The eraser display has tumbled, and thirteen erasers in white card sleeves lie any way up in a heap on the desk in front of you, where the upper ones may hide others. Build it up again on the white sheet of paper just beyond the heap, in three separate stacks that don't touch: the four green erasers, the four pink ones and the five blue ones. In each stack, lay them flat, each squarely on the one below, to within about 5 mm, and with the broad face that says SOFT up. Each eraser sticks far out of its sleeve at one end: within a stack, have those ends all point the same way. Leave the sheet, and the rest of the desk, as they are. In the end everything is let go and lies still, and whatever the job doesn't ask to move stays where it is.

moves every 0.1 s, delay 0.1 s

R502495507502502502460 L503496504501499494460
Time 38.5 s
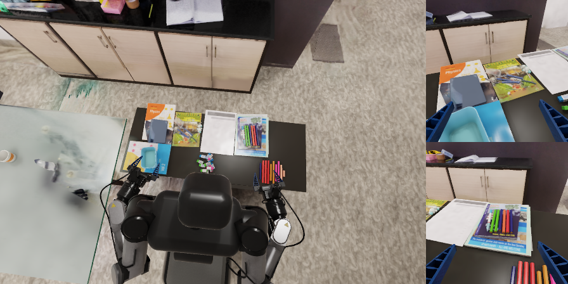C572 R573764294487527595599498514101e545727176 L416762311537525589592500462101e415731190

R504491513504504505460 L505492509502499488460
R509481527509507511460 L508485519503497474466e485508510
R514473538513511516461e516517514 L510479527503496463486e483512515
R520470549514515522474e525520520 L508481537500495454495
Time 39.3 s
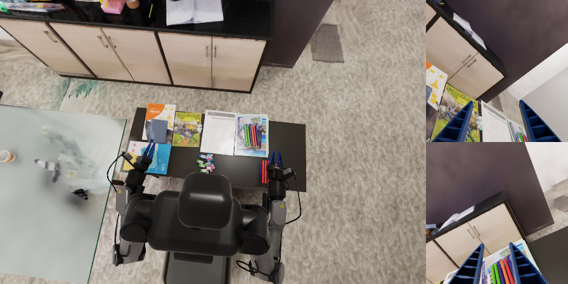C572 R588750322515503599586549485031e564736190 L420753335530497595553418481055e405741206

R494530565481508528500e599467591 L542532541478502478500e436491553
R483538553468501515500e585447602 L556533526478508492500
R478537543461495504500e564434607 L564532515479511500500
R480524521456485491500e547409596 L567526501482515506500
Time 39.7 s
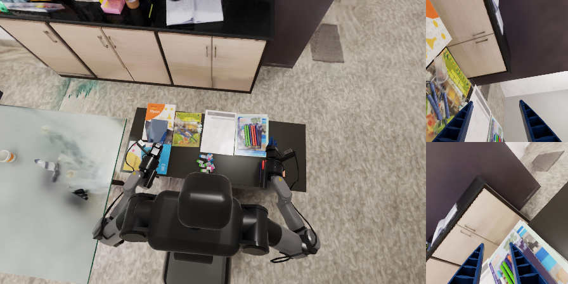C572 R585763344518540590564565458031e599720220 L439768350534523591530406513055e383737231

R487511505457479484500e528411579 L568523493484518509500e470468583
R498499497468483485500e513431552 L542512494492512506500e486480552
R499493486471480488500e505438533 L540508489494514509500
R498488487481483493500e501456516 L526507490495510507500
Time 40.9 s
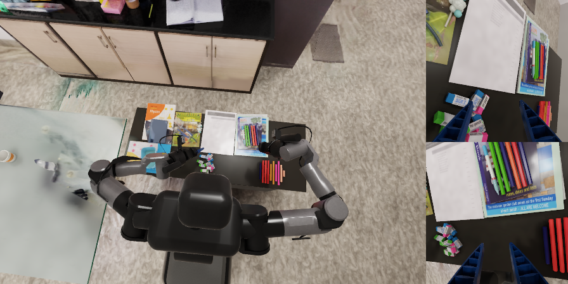C572 R566764323464590523590540481031e608690247 L485782328560568543572431507055e382716286

R462498467481498535500e497541502 L529515450485532523500e552473555
R466496471481503536500e494547499 L513512462484523523500
R468494474481506538500 L499509476485514522500
R476496478479510538500 L494504491490506516500
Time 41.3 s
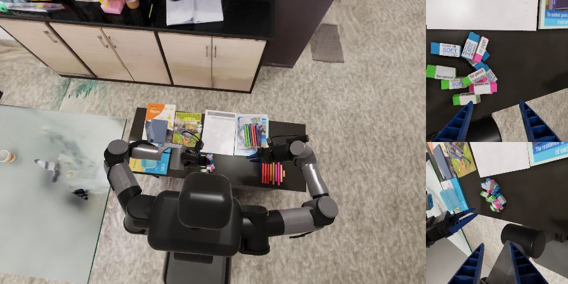C572 R550762310422563501559574469031e606705247 L494789310543590505590458489055e400706305

R480497480477512538500 L496501498494501510500
R487500484477513533500 L497500501497500505500
R493503487479512529500
R497504491485509520500e485530489
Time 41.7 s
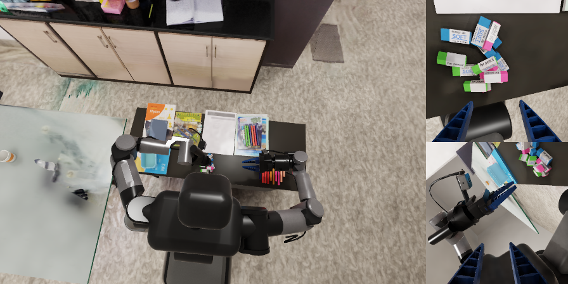C572 R543759303401516504511579440031e601721244 L492789309531595496594469489055e408703310

R499505494490506513500e489520491
R500501499496503506500
R500501499
R500500499
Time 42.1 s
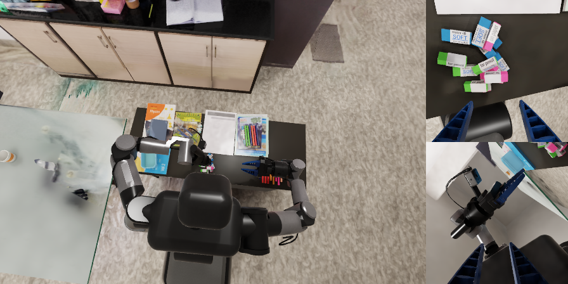C572 R542760301401501510494572431031e598729242 L492789309531595496594469489055e408703310

hold
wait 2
L502506499
L503511499
L506523498500499501500
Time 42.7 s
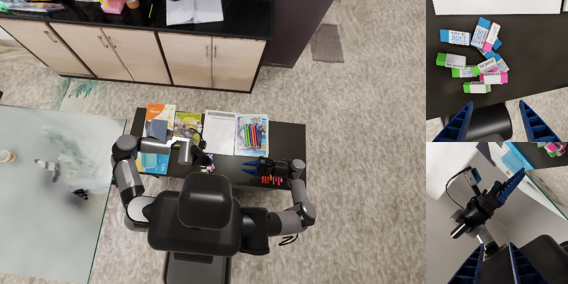C572 R542760300401501510494572430031e598729242 L493790309531595496594469488055e409704310

L509532498500498502500
L509533495
L508530496
L506523498
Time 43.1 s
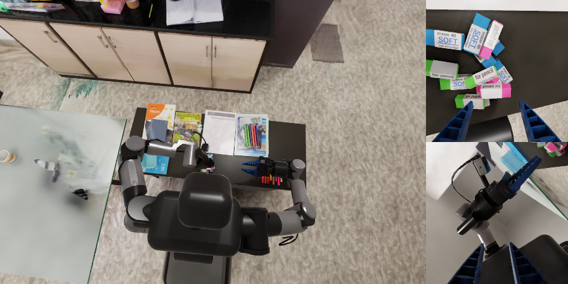C572 R542760300401501510494572430031e598729242 L496803308529596497595471490055e415711310

L504517499
L502510500
L501506499
L500503499
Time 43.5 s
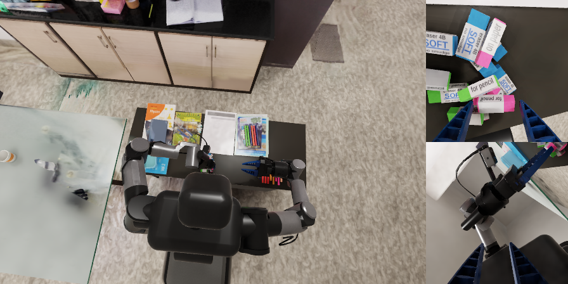C572 R542760300401501510494572430031e598729242 L498807308529596497595471490055e417714309

hold
hold
hold
hold
R494497504498500500500 L500500500500500501479
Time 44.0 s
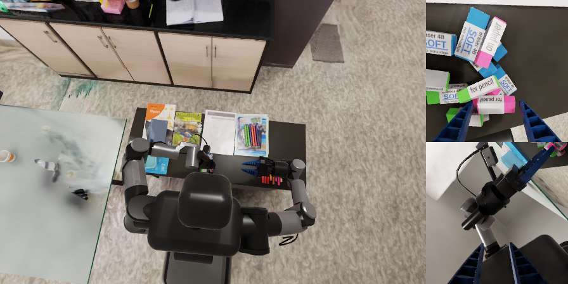C572 R542760300401501510494572430031e598728242 L498808307529596497595471490055e417715309

R488494508496500500500 L500500500500500501479
R474484516493500501500 L501499500500500500488
R464477524491500501500 L500498500500500500491
R456473528490499501500 L499490501500500499491
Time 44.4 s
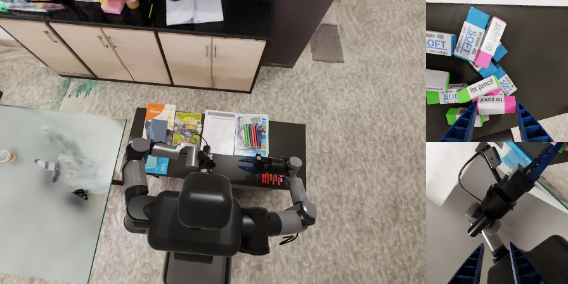C572 R535757306401501511492565424031e598728243 L498808307529596497595471490044e417714309

R453474529489499501500 L498482502500501498491
R453488528489499502500 L497468510501504489490
R454503527489499502500e477520527 L497458516501507480490
R460522525490499501500e469526527 L494458521501508475490
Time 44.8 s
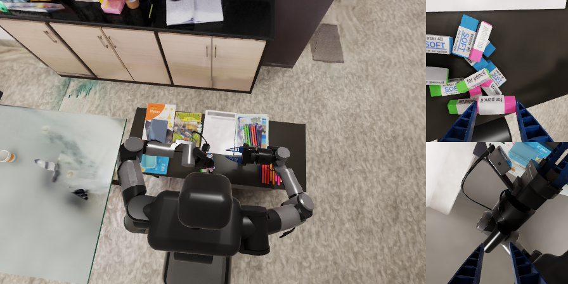C572 R515751319401502510492548412031e594730252 L497796310543590494588456483044e408710307

R478515515496500501500 L495472515501505481490
R479521514495500500500 L494477514500503483490e471507480
R486515511496500500500 L497477512501505483490
R487512507497499501500 L496473518502503480490
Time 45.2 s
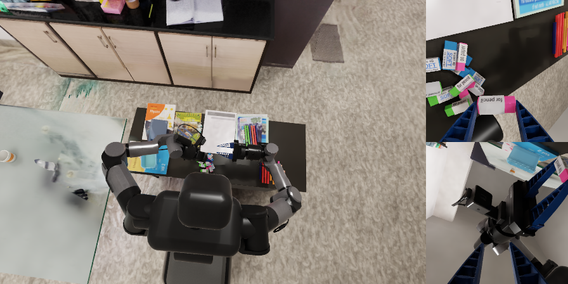C572 R506759325401501510491541409031e586736259 L495785316566575490571434474043e394710300

R496505504 L497476515502503482490
R492508504499500500500 L494472518502503479490
R495505504 L496476513502503482490
R497502502 L495471518503502478490
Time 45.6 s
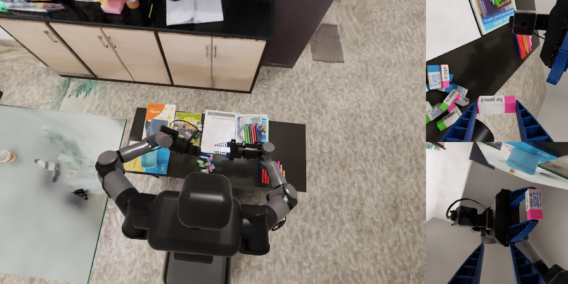C572 R504761327401501510491539408031e583738261 L494775321582557487550420467043e389716294

L496461519505505471490
L495468520503502476490e512533487
L498480513502501484490e512524493
L500490505501500492490
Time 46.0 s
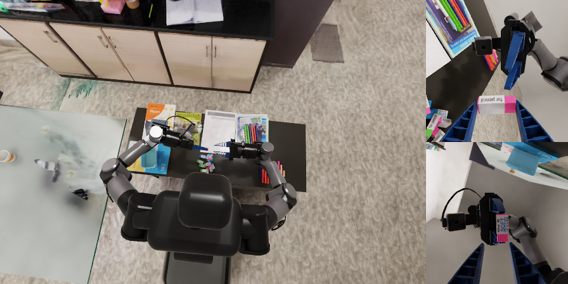C572 R504762327401501510491539408031e583738262 L492762328595526484518410460043e390727288

L500496502
hold
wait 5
R495500500
R490500500500499500500
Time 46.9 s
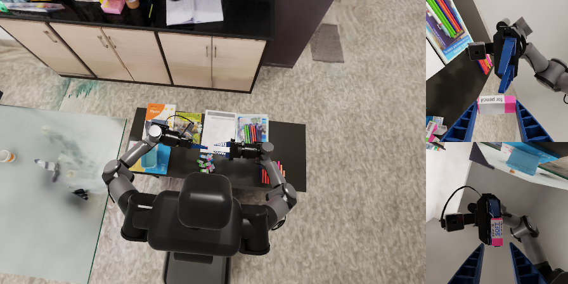C572 R504762327401501510491539409031e582738262 L492761329596524485517410461043e391729288

R482500500
R476500501499499501500
R479499500
R484499500
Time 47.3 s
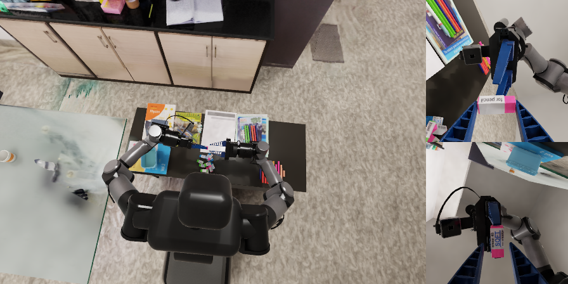C572 R497762328400501509492539408031e580740263 L492761329596524485516409461043e391729288

R491500500
R494499499
R498500499500499500478
R498500499500499500478
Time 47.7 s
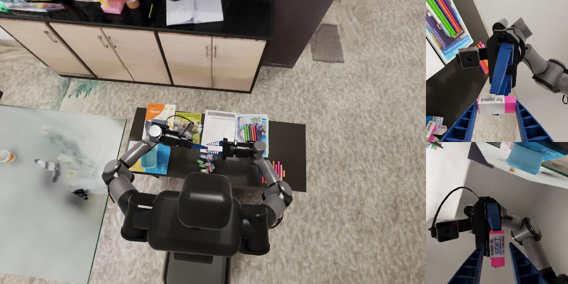C572 R494762328400500509492539408026e579740264 L492761329596524485516409461043e391729288

R499500500500500500488
R499500500500500500493
R499501500500500500493
R500501500500500500493
L500500500500500500514
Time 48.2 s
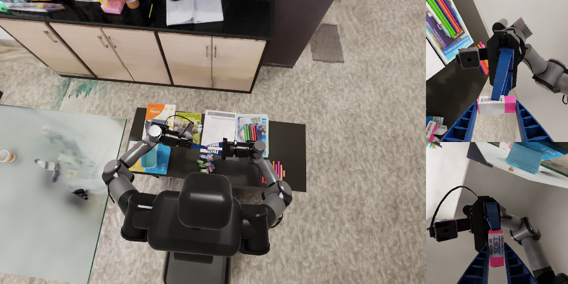C572 R493762328400500508492539408016e578740264 L492761329596524485517410461043e391729288

L500500500500500500512
L496499500500500500508
L492498501
R503501500501501498490 L477498502
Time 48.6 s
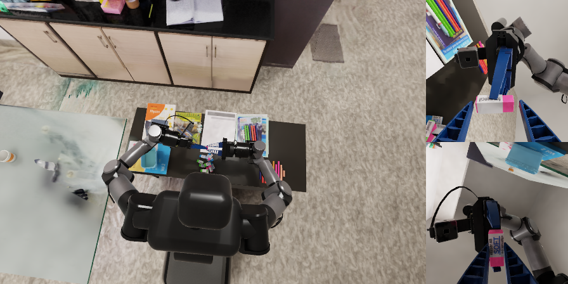C572 R493762328400500508492539408016e579740264 L491760328596524485516409461054e390728287

R506502501502501497490 L464498503
R509511503509501488490 L449500502
R511519506516502479490 L441501499
R509525509523501470490 L435504499e485497483
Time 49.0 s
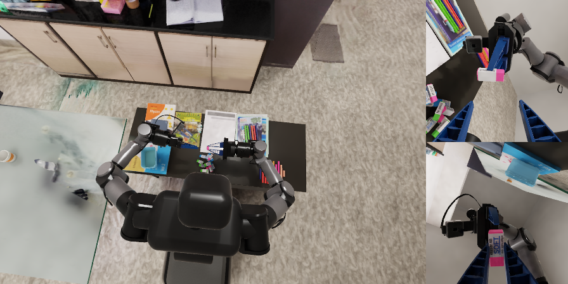C572 R496766329401512511496548412016e582737264 L476759328596523484515409460054e385726284

R506530510526498463490 L434504498e490499486
R505530511526493461490 L438504499
R504529511525490460490e504471525 L441504499
R504530512522486459490e491476533 L458502500
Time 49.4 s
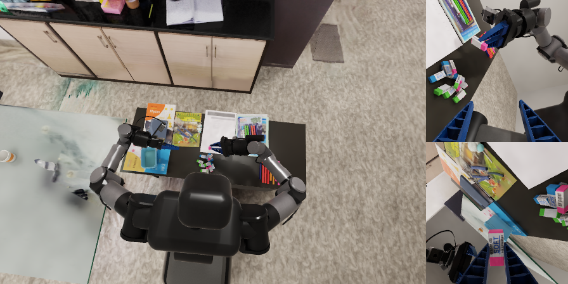C572 R499779334420557519531567433016e589725269 L451761327596523484516409461054e381724279

R503530513521483457490 L473501501
R502528514517479458490 L488499501
R502528512513478458490 L495500502
R503528514508479460490
